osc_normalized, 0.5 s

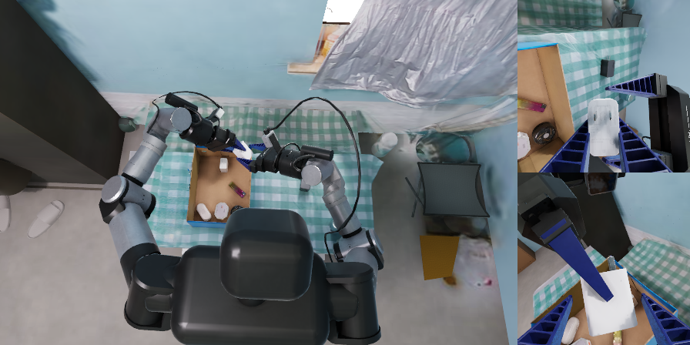R 447 48 259, 37 86 -36, 77 -50 -39, 79. L 454 63 259, 0 -71 -71, -1 -71 71, 29. Camera 27 -12 1341, 30 1 -95, 3 -100 0

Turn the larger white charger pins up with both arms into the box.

[-0.104, -0.293, 0.010, -0.128, 0.176, -0.080, -0.54, 0.034, 0.206, -0.114, 0.221, 0.043, 0.159, 1.00]
